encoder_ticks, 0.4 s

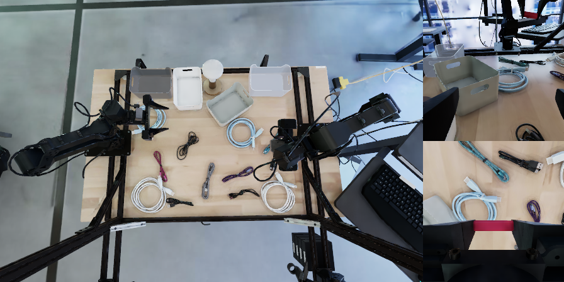R joints 26 74 74 -82 13 23, -57 -239 205, 15 20 -97, -99 1 -15, 50. L joints 38 38 3 30 37 7, 68 193 177, -1 -100 -9, -100 1 -6, 80. Camera -164 16 924, 18 -1 -98, -2 -100 0
2345,2895,2889,1114,2197,2310,50,2476,2486,2083,2387,2467,2124,80

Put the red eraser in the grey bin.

2295,2932,2914,1111,2208,2323,9,2525,2605,2110,2460,2521,2134,80
